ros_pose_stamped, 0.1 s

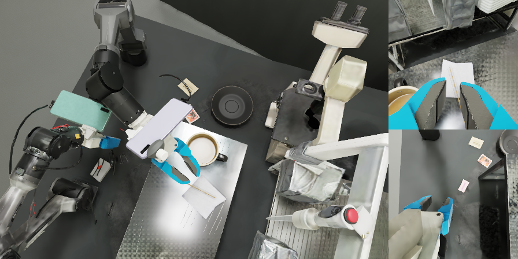R 29 -82 95, 4 33 -94, 99 -15 -1, 51. L 336 -153 254, 71 -35 -61, -45 -89 0, 17. Camera 372 -244 1014, -7 27 -96, 96 26 0
right_pose: {position: {x: 0.0294, y: -0.0817, z: 0.0950}, orientation: {x: -0.748, y: -0.641, z: -0.127, w: 0.115}}
right_gripper: {position: 0.0512}
left_pose: {position: {x: 0.3365, y: -0.1527, z: 0.2537}, orientation: {x: 0.874, y: -0.208, z: 0.428, w: 0.101}}
left_gripper: {position: 0.0170}

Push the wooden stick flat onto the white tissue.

right_pose: {position: {x: 0.0296, y: -0.0819, z: 0.0949}, orientation: {x: -0.748, y: -0.641, z: -0.127, w: 0.114}}
right_gripper: {position: 0.0520}
left_pose: {position: {x: 0.3445, y: -0.1821, z: 0.2100}, orientation: {x: 0.890, y: -0.188, z: 0.406, w: 0.084}}
left_gripper: {position: 0.0000}
